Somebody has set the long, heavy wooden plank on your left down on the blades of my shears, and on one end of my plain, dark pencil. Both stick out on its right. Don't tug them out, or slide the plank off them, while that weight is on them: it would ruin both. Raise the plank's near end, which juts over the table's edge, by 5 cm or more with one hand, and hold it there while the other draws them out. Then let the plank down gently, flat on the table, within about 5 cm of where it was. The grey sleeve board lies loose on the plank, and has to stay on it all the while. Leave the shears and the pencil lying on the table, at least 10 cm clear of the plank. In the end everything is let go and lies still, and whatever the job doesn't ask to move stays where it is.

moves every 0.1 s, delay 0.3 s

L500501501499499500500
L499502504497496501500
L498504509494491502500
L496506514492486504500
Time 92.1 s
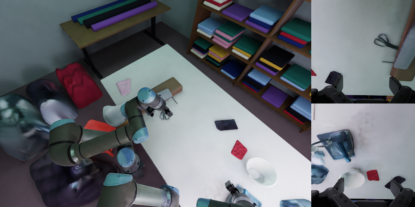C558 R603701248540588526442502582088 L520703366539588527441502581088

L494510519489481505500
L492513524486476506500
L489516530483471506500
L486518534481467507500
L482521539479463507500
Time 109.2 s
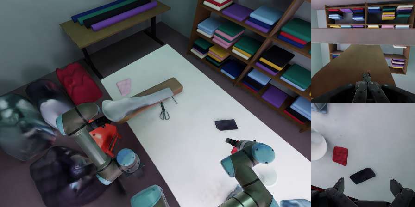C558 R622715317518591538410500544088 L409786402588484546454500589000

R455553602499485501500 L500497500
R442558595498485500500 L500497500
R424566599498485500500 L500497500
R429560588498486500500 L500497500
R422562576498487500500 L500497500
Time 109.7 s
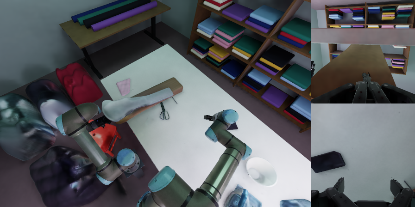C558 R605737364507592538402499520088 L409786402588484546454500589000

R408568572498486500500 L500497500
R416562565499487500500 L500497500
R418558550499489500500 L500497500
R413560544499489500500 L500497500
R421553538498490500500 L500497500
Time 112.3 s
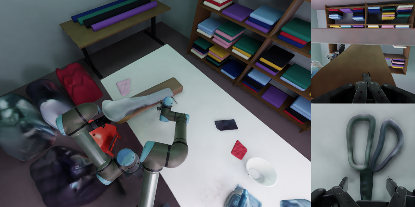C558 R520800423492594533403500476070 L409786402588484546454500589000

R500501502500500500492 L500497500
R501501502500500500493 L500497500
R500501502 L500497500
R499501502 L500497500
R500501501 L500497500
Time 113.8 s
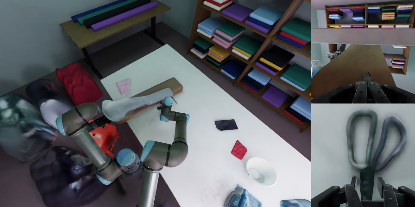C558 R519801424492594533403500476043 L409786402588484546454500589000

R500498500500500500460 L500497500
R500498500500500500460 L500497500
R500496499500500500473 L500497500
R500495500500500500474 L500497500
R500495500500500500474 L500497500
R500496501501500500474 L500497500
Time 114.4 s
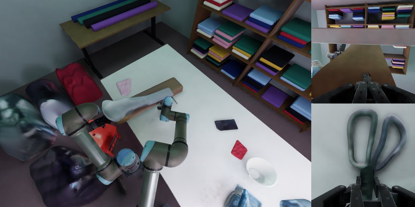C558 R519801424492594533403500476026 L409786402588484546454500589000

R500496501 L500497500
R500496501 L500497500
R500497501 L500497500
L500497500
R500495501 L500497500
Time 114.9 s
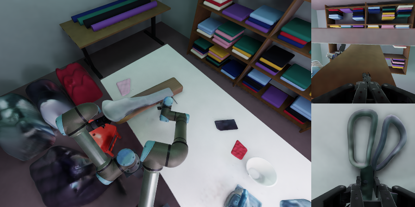C558 R519800424492594534403500476026 L409786402588484546454500589000

R500494500 L500497500
R500494500 L500497500
R500497500 L500497500
L500497500
L500497500
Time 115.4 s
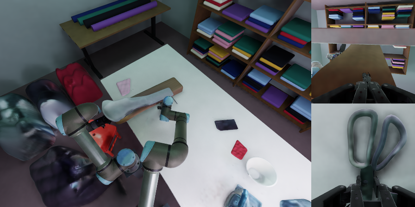C558 R519799424492594534403500476026 L409786402588484546454500589000

L500497500
L500497500
L500497500
L500497500
R505500495 L500497500
R516499482 L500497500
R531499463 L500497500
R542498444 L500497500
R545498429499500500490 L500497500
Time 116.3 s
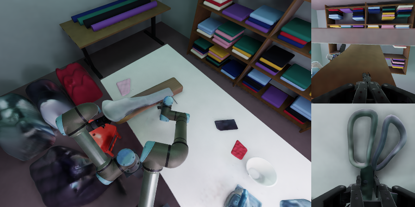C558 R520798423491594534403500476026 L409786402588484546454500589000

R543499419 L500497500
R536499417 L500497500
R527501422 L500497500
R517501435 L500497500
R510502457 L500497500
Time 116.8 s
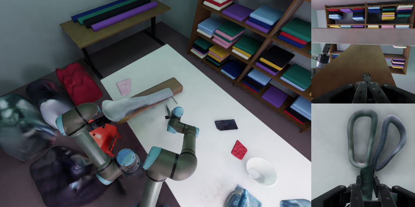C558 R538798395491594533403500476026 L409786402588484546454500589000

R505501481 L500497500
R502501496 L500497500
L500497500
L500497500
L500497500
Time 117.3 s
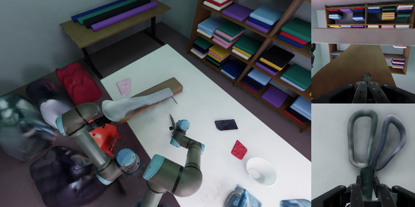C558 R544798373491594533403500476026 L409786402588484546454500589000

L500497500
L500497500
L500497500
L500497500
R500502500 L500497500
R500503500 L500497500
R500504500 L500497500
R500504499 L500497500
R499503499500500500514 L500497500
R499502499500500500513 L500497500
R499501499500500500513 L500497500
R499500499500500500508 L500497500
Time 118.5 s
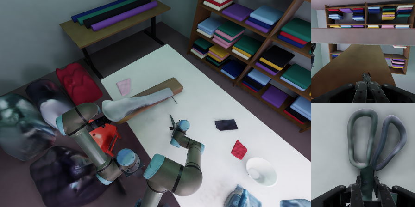C558 R545799373492594533403500476026 L409786402588484546454500589000

R499495499 L500497500
R499489500 L500497500
R499481500500500500489 L500497500
R500478501500500500489 L500497500
R500484501500500500489 L500497500
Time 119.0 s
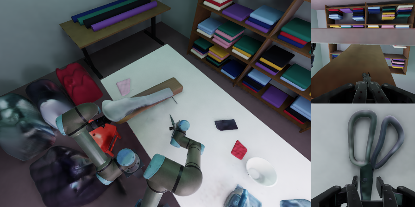C558 R544799373492594533403500476039 L409786402588484546454500589000

R500492500 L500497500
R500498500 L500497500
L500497500
L500497500
L500497500
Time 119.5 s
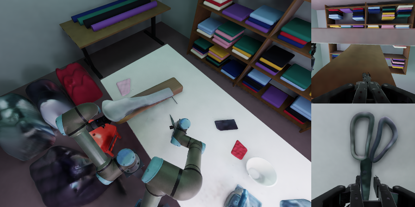C558 R544793373491594533403500476028 L409786402588484546454500589000

L500497500
L500497500
R500499505 L500497500
R503499517501498500500 L500497500
R506499536503497501500 L500497500
R510500554504495502500 L500497500
R511500567505494503500 L500497500
R512502576506492503500 L500497500
R510504580507492503500 L500497500
